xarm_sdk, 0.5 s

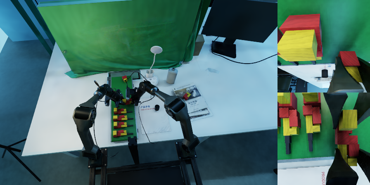R 358 38 73, 4 42 -91, 100 -5 2, 35. L 354 106 68, -1 -49 -87, 100 -4 1, 28. Camera -173 15 1040, 53 -3 -85, -8 -100 -2
right.set_servo_cartesian([358.0, 38.3, 72.8, 178.9, -24.9, 87.7])
right.set_gripper_position(301)
left.set_servo_cartesian([354.0, 106.2, 67.8, 179.4, 29.1, 87.2])
left.set_gripper_position(236)

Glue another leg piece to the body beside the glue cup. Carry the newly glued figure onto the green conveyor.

right.set_servo_cartesian([349.5, 98.5, 77.6, 177.8, -26.2, 86.7])
right.set_gripper_position(0)
left.set_servo_cartesian([342.2, 152.9, 73.9, 179.8, 30.2, 85.7])
left.set_gripper_position(0)
